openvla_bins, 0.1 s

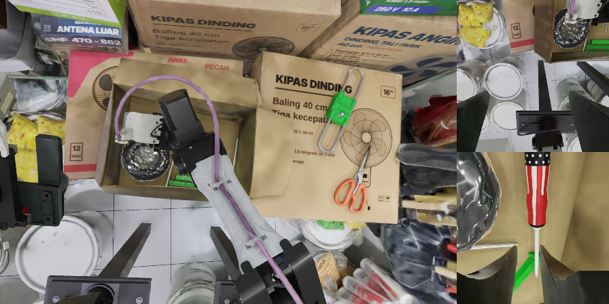R -128 -56 690, -51 -24 83, 19 -97 -16, 25. L -258 31 347, -12 -40 91, 97 13 18, 87. Camera 701, 17 -8 -98

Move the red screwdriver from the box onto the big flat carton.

128 127 130 129 127 128 71 128 128 128 128 128 128 255
